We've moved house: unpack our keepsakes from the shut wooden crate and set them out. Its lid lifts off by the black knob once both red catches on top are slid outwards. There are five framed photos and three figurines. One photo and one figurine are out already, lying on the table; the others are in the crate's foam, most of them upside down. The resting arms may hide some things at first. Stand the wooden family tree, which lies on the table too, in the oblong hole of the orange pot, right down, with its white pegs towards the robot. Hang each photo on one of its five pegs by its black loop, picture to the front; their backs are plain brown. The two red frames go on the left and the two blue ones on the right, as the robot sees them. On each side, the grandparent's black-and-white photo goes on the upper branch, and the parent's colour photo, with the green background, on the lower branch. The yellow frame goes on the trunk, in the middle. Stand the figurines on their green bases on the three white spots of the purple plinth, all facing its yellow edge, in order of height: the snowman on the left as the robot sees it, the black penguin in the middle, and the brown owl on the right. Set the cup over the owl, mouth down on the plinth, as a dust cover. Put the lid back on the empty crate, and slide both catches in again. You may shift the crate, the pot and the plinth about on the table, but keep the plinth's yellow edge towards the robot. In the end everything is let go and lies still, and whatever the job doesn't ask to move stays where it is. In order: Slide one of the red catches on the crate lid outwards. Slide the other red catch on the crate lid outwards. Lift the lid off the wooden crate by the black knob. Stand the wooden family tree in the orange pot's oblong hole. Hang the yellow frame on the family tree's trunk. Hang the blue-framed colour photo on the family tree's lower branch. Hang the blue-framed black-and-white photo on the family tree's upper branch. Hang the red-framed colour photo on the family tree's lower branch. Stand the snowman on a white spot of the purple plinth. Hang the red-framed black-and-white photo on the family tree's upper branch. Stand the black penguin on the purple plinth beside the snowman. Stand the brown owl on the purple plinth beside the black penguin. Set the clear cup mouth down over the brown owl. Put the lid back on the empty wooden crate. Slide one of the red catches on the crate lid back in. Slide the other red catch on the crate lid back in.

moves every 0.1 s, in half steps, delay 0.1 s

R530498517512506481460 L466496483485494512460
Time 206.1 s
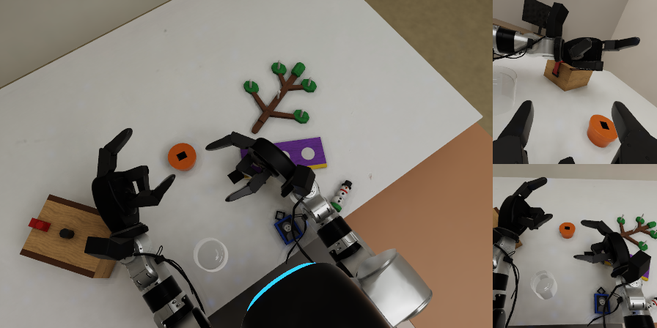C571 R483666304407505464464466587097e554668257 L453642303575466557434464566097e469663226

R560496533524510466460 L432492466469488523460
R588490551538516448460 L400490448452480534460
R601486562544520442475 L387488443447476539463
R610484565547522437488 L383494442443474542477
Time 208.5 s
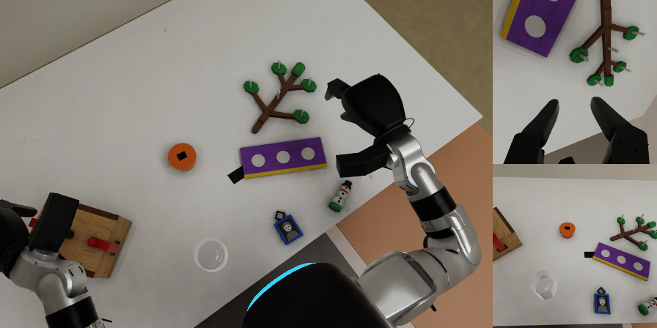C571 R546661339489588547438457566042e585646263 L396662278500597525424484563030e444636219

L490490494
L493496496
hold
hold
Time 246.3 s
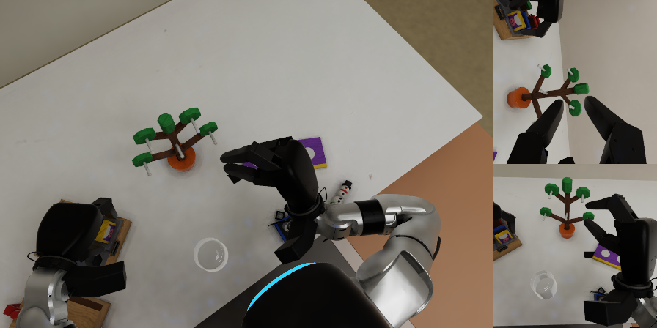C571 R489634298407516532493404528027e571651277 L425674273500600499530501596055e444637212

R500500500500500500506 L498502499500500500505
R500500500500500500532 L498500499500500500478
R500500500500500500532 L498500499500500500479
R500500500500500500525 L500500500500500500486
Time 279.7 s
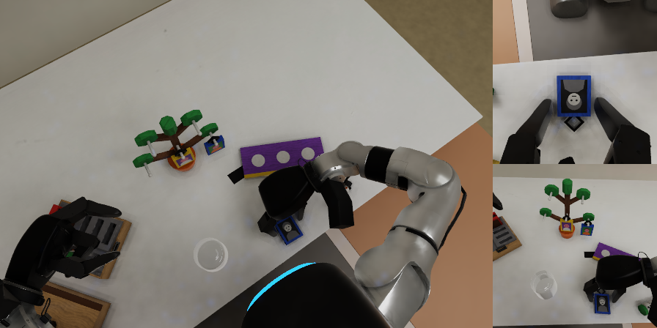C571 R518689279512597477414499450054e571631288 L443637268599512508493495600055e444639210

R501502498500500500505 L500500500500500500505
R501502498500500500478 L500500500500500500505
R501500498500500500478 L500500500500500500505
R501500498500500500486 L500500500500500500505
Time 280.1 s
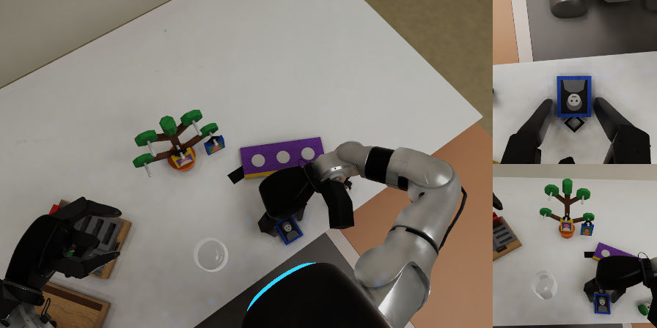C571 R519689279512597477413499450043e571631288 L443637268599512508493495600055e444639210

L500500500500500500505
L500500500500500500505
L500500500500500500505
R499478502500500500506 L491502504502502520505
R498454503503500499500 L480502506505502541505
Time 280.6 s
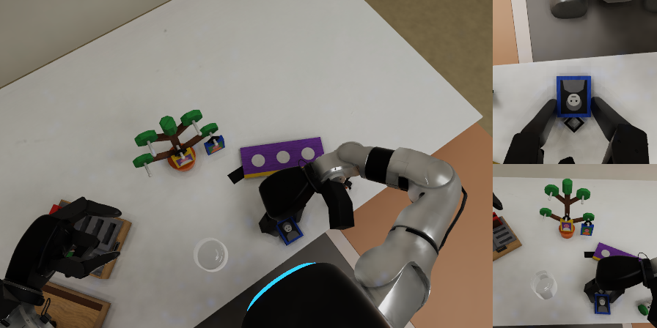C571 R519689279513597477414499450042e572630288 L443637268599515508493494600055e444638210

R485444509508500505500 L471510508505504563505
R475446513514500511500 L466518509504504571505
R448436533533500523500 L463524510503504578505
R426422553550502534500 L461528509505506579505
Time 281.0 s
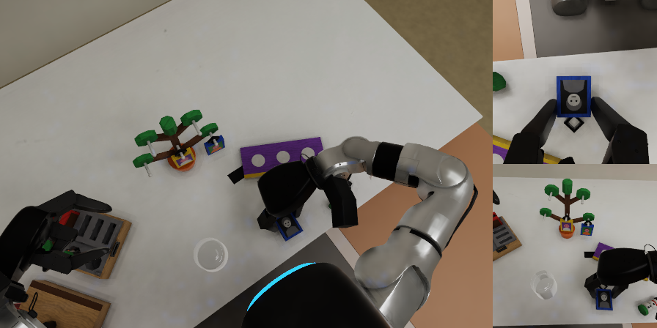C571 R516679282508599486413500450042e573625288 L437637270585553507499488599055e443634213

R410420564559502545500 L461530509505506579505
R407424569562502549500 L462532511506506580505
R409426568563504554500 L462534511506504580505
R411422566562504559500 L466534512506506580505
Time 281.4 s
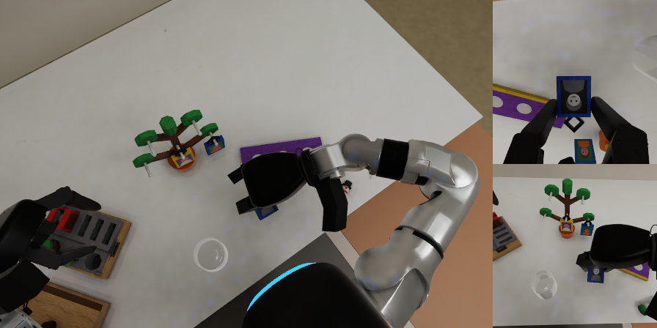C571 R500667292480596521414494449042e573623288 L431642272551586508508486599055e442632212

R418422559561502560500 L466538512506508580505
R424420556560502562500 L466540512506508580505
R438426546559504561500 L465542511506508580505
R448430538559504561500e496554495 L465544511508506581505
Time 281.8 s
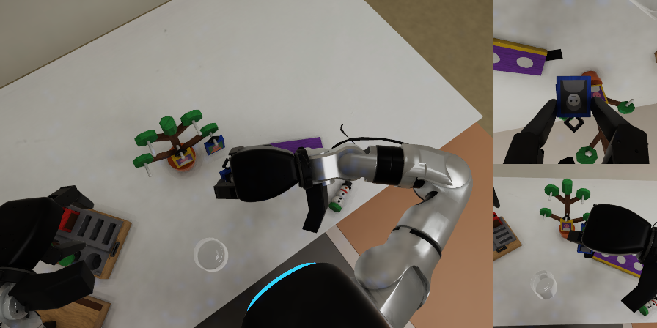C571 R488656300451572549418481446042e572627288 L424650273505599510518489598055e443634208

R461444532547502549500e490552496 L465544514508508581505
R468452532539502536500 L463542514510508582505
R469470542525502521500 L460542515511506580505
R466488547514502511500 L460548515512504579505
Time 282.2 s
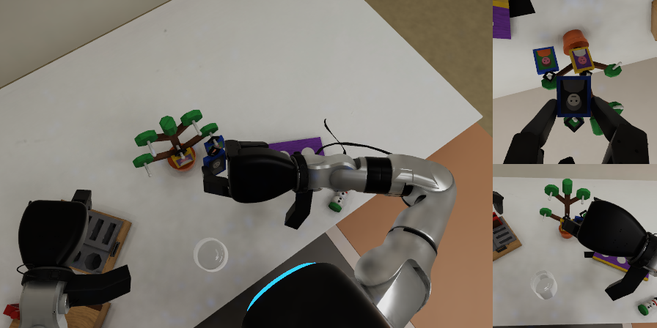C571 R480649305436546562423474441042e570634288 L417661275454587515527497596055e445639204

R477498535508502505500 L463540514511504564505
R493502519 L465536514507504549505
R498496506 L459540512503502528505
R496494502 L451552509500498514505
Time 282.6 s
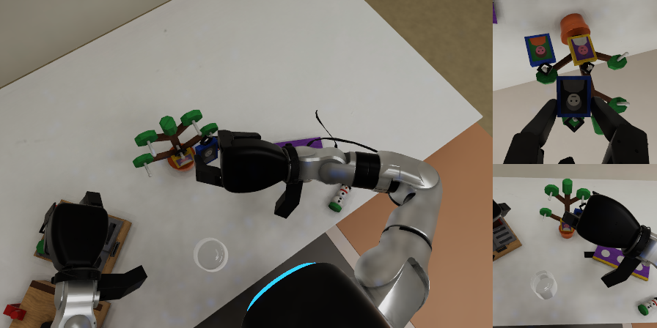C571 R479650308437544563423474441042e567636289 L412666278434572521530501595055e447643203

R498494503 L466538505500498504505
R498494503 L484524499497498501505
R498494503 L497510498498500499505
R498494503 L500504500500500500505
